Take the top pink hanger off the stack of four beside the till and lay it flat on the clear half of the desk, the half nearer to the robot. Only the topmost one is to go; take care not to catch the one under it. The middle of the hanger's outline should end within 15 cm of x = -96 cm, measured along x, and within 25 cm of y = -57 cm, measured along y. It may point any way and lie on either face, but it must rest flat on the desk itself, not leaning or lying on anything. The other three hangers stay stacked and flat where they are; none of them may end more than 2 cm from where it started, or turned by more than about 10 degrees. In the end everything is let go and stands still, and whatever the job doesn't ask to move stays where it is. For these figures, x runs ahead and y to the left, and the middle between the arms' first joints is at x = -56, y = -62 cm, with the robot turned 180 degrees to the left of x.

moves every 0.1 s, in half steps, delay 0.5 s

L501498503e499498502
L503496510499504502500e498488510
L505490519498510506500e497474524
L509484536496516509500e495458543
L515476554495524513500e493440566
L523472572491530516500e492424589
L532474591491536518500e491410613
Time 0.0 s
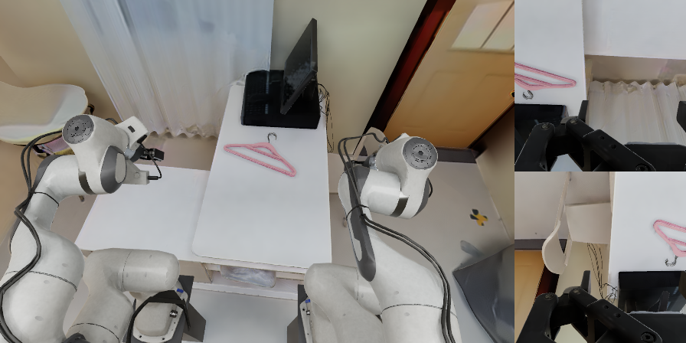C556 R593691381506588548401500511087e563647233 L416694394507589545400503508087e415647245

L541478607487542521500e495404636
L551484624487548523500e501402658
L562494640486554524500e508406678
L576506654486558524500e516414696
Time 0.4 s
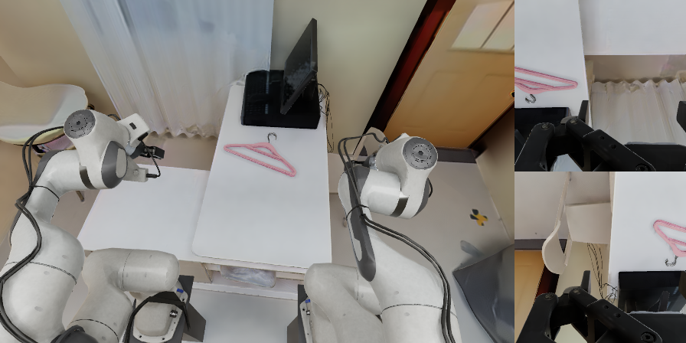C556 R593691381506588548401500511087e563647233 L417693397506590544401500515087e414643249

L589522663483562526500e526428713
L604540669483564526500e536444726
L618558673481568525500e548464733
L630578674482570523500e557486737
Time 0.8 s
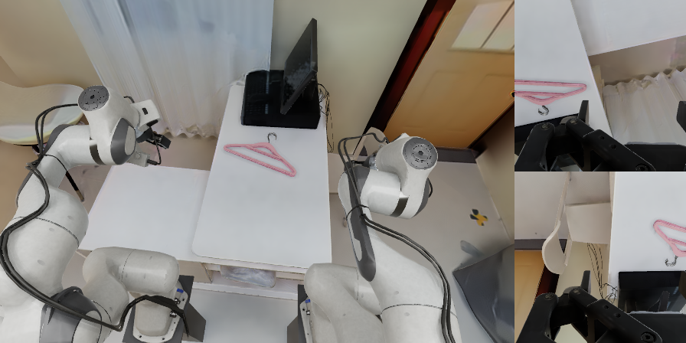C556 R593691381506588548401500511087e563647233 L421690409505592539406491534087e413632264

L641598669483572521500e568510737
L652618663482574519500e576534734
L660638649482576517500e582556725
L665654636481574514500e587578712
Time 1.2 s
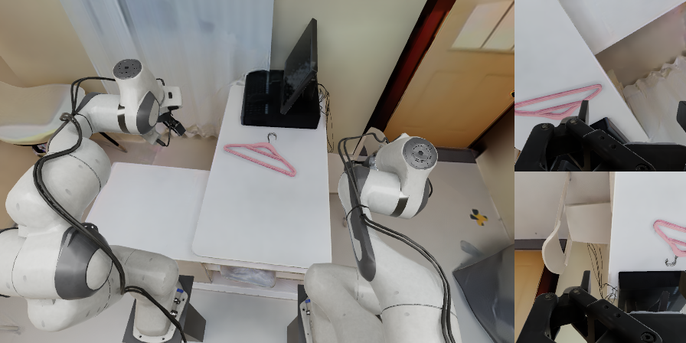C556 R593691381506588548401500511087e563647233 L433693429503595532423482561087e416623290

L666668617482574512500e592598695
L662678600483572510500e594614678
L656684583484568508500e592626656
L649684564484566507500e589634637
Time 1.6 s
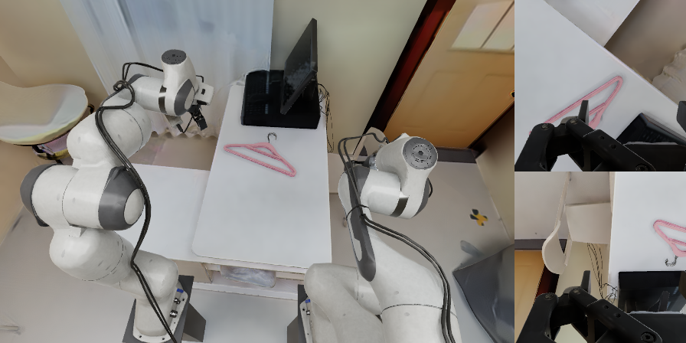C556 R593691381506588548401500511087e563647233 L452708450501597523452480585087e425623320

L641682546485562505500e582638617
L632674532487558501500e575638597
L619662520487552499500e567632579
L603646512489546500500e559624563
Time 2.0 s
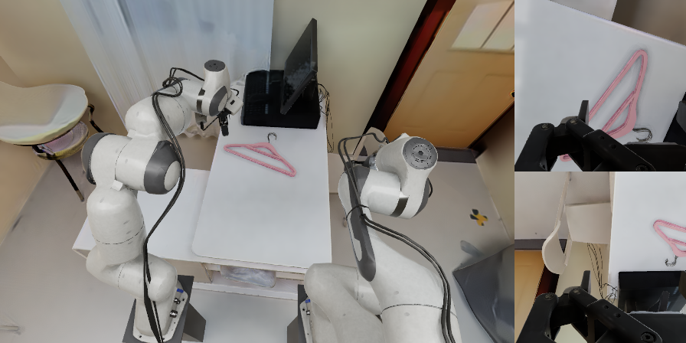C556 R593691381506588548401500511087e563647233 L476734464500599514487486598087e437634347

L587628505490540498500e549612550
L573604501492534499500e539596537
L558578502493526497500e528576526
L542550504495518496500e519554518
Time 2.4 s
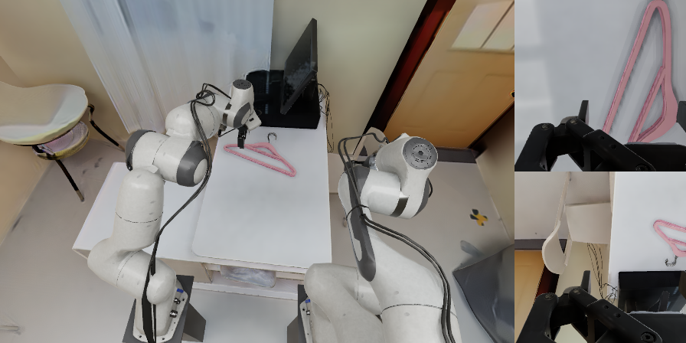C556 R593691381506588548401500511087e563647233 L495762468499600506518494598087e448652363

L526524506497512497500e511534511
L517506505497506497500
L512496503
L511494500
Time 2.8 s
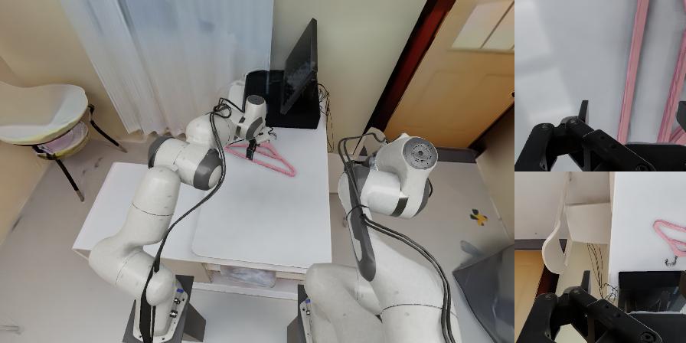C556 R593691381506588548401500511087e563647233 L506782467498600502536499593087e456666370

L510498497
L509500495
L507500494
L505502493
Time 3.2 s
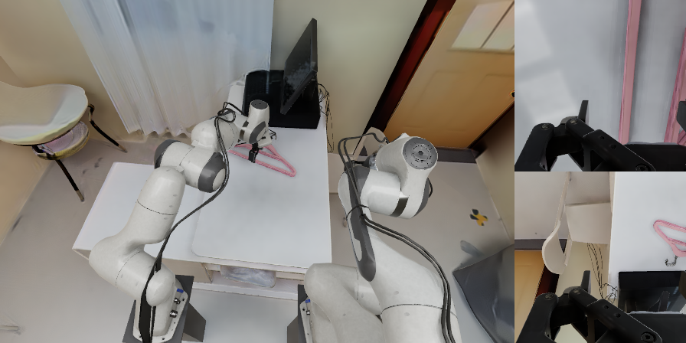C556 R593691381506588548401500511087e563647233 L509787468499600501541499591087e458672371

L502500494
hold
hold
hold
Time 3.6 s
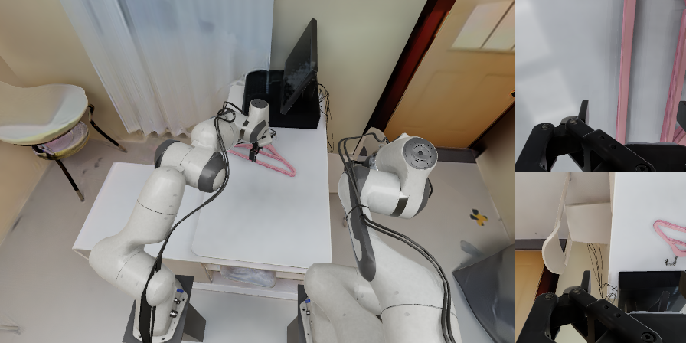C556 R593691381506588548401500511087e563647233 L510786468500600501541499591087e458672371

hold
hold
L500512500500500500460
L500522500500500500460
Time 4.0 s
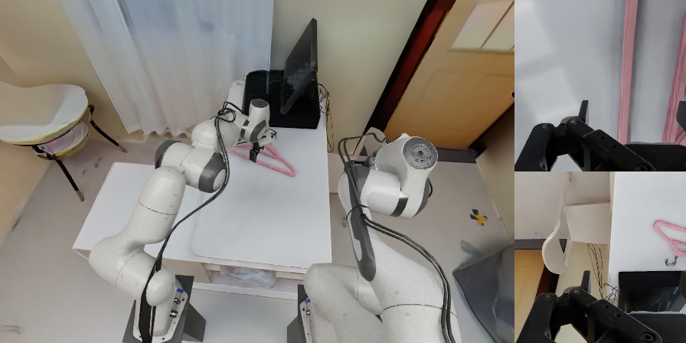C556 R593691381506588548401500511087e563647233 L510786468500600500542500591087e458672372

L500530500500500500460
L502528501500500500460
L503526503503500499467
L504522506503500499476
L505520509503500497485
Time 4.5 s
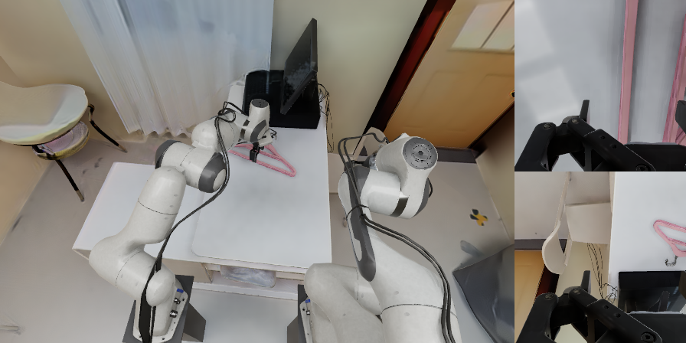C556 R593691381506588548401500511087e563647233 L510787468500600500542500591081e458673372

L505520509505500498494
L506520511
L504516510
L504510510
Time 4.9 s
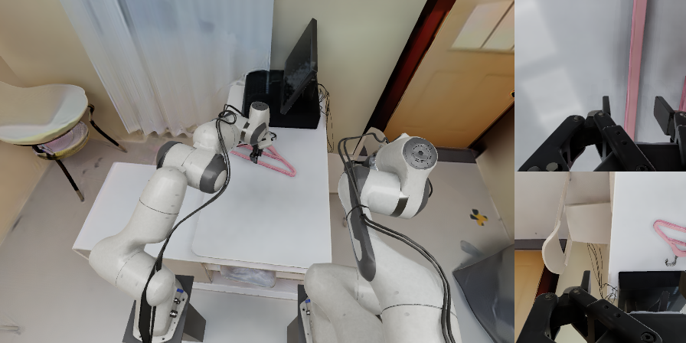C556 R593691381506588548401500511087e563647233 L510791466499600498542502591044e458674372

L504506510
L504502510
L504502510
L503502508
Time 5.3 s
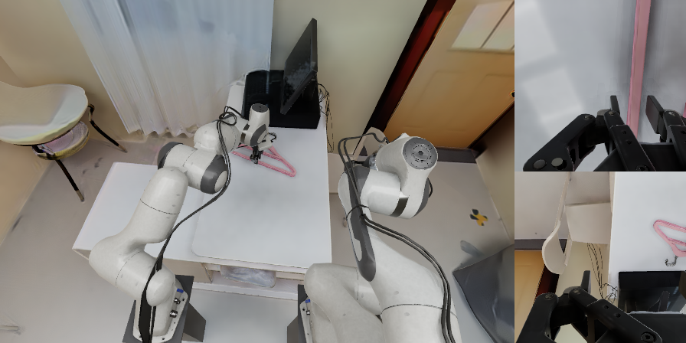C556 R593691381506588548401500511087e563647233 L510793466499600498542502591033e458676373

L503502503
hold
hold
hold
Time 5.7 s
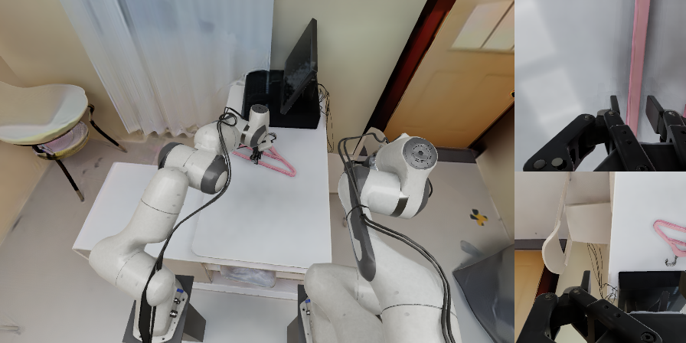C556 R593691381506588548401500511087e563647233 L510794467499600499542501591033e459676373

hold
hold
L496500499500500500466
L496500499500500500466
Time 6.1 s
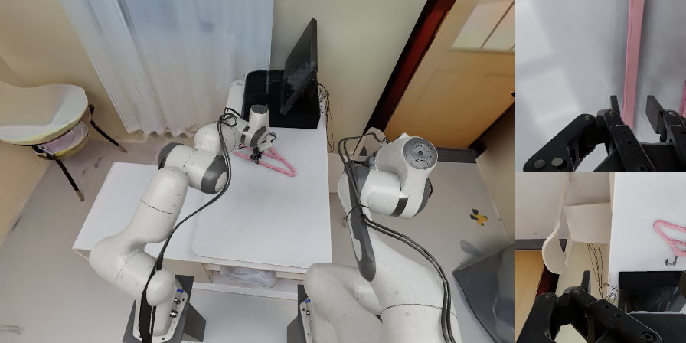C556 R593691381506588548401500511087e563647233 L511794468500600500542500591033e459677373

L496500499500500500468
L496500499500500500478
L496500499500500500486
L496500499500500500491
L496500499500500500491
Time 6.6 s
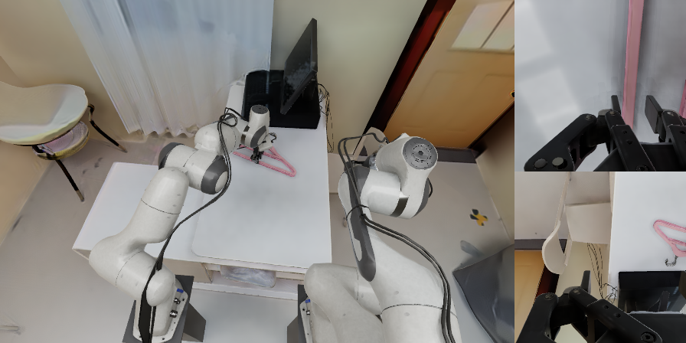C556 R593691381506588548401500511087e563647233 L511794468500600500542500591027e459677373

L496500499499500502491
hold
hold
hold
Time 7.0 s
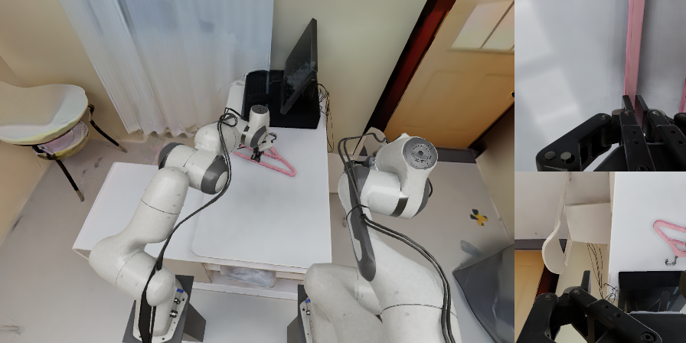C556 R593691381506588548401500511087e563647233 L511794468500600500542500591009e459677373

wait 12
L498488499
L498478499
L501458496
L505440493
L507444494
L507456494
L507472492
L507484492
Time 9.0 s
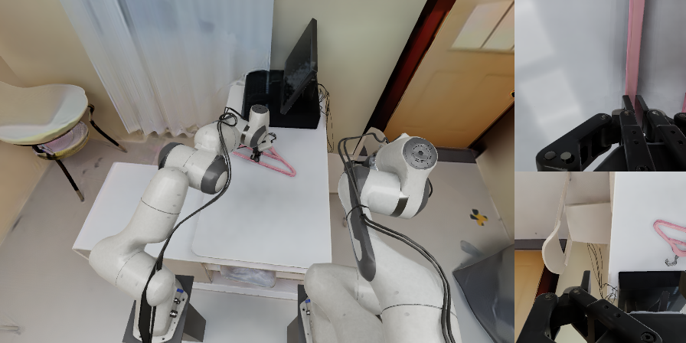C556 R593691381506588548401500511087e563647233 L510794467499600499542501591009e459676373

L507490494
L508488497
L509486499
L508488501
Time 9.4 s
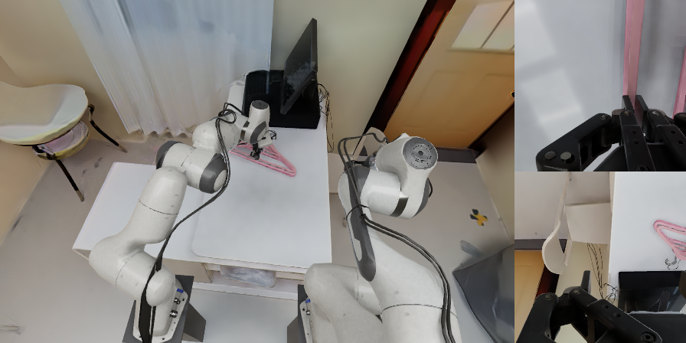C556 R593691381506588548401500511087e563647233 L510788467499600499542501591009e458673372

L506492500
L504498501
L501504503
L501506503
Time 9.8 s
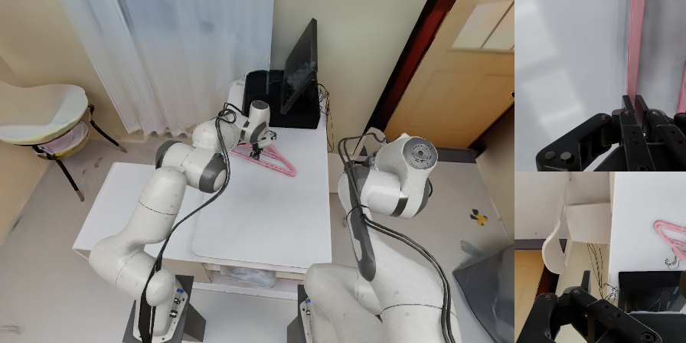C556 R593691381506588548401500511087e563647233 L510788466498600499543502590009e458672371

L501504503
L501502503
L503502503
hold
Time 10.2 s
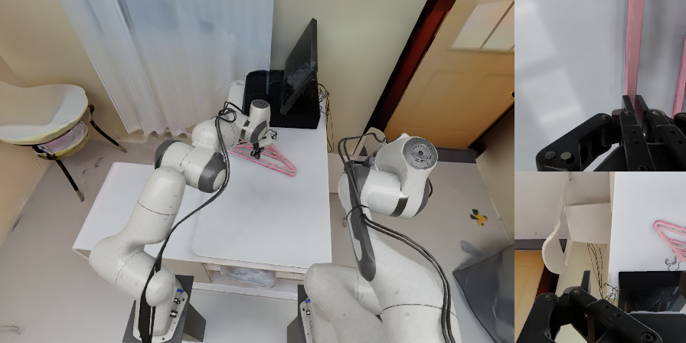C556 R593691381506588548401500511087e563647233 L510786466499600500543501590009e458671371

hold
hold
hold
L500498478
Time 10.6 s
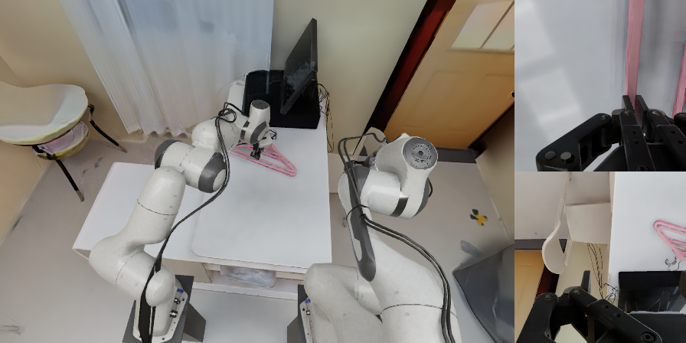C556 R593691381506588548401500511087e563647233 L510787466499600500542500591009e458671371

L497494454
L495492422
L492490397
L490486390
L487484383
L483482381
L481482387
L481482387
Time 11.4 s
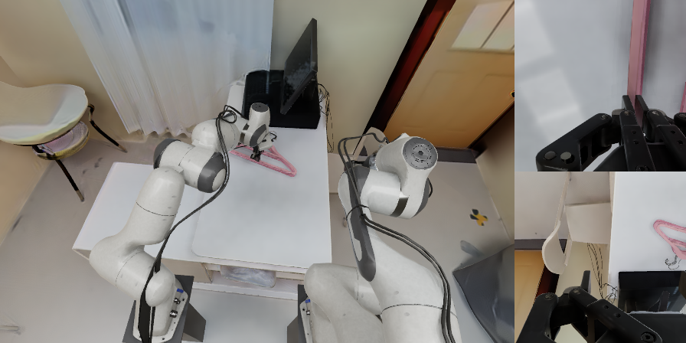C556 R593691381506588548401500511087e563647233 L510788462500600501542500591009e458668369

L481484387
L483484392
L484486390
L486488391
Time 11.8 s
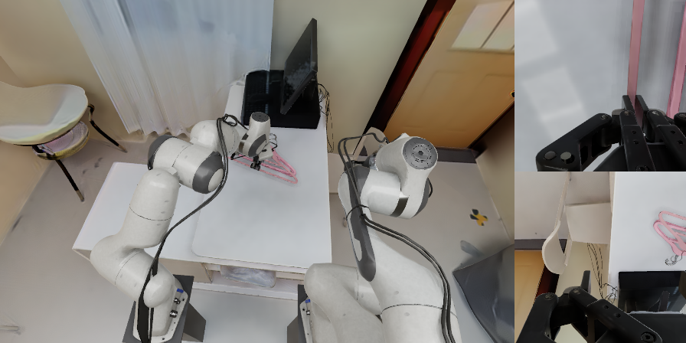C556 R593691381506588548401500511087e563647233 L510788448500600500542500591009e458658363

L486488397
L486490397
L486492397
L488492402
